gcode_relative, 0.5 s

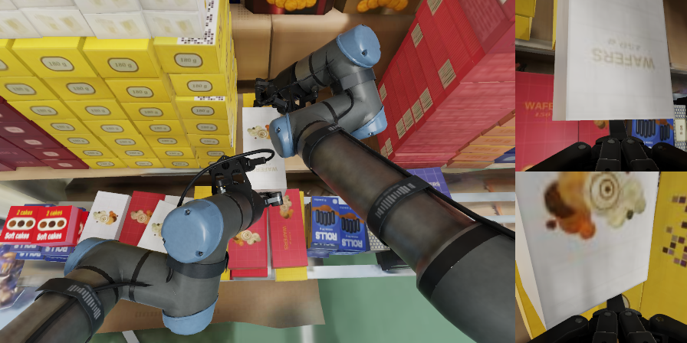R 726 -20 145, 19 59 -78, 0 80 60, 1. L 475 -28 129, 42 -37 -83, -1 -91 40, 0. Camera 274 2 751, 39 -2 -92, -3 -100 1

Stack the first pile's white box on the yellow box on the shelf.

T1 G91 G1 X24.3 Y0.0 Z0.0 A0.0 B0.0 C0.0 S0.0
T2 G91 G1 X24.0 Y-0.2 Z0.3 A0.0 B0.1 C0.0 S0.0
